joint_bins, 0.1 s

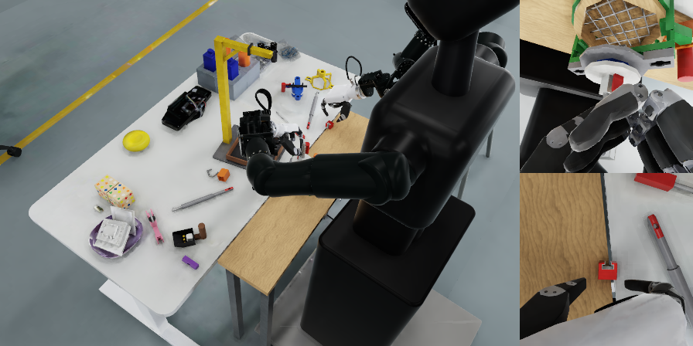R joints 61 -38 -29 89 -81 -29 -36, 377 -265 42, 0 26 -97, 100 -1 0, 39, tips -15 114 193, -15 179 201, -26 128 150, -48 134 143, -69 139 137. L joints -64 12 -11 -57 106 -28 -35, 323 7 131, -76 -24 -60, 40 -90 -15, 19, tips 57 135 191, 60 177 200, 60 135 146, 80 139 136, 101 145 128. Camera -145 775 1143, 40 -48 -78, -77 -64 0

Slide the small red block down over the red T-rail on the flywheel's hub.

128 128 128 128 128 128 128 100 128 128 128 128 128 128 128 128 128 128 128 128 128 128 128 128 128 128 128 128 128 128 62 128 128 128 128 128 128 128 128 128 128 128 128 128 128 128
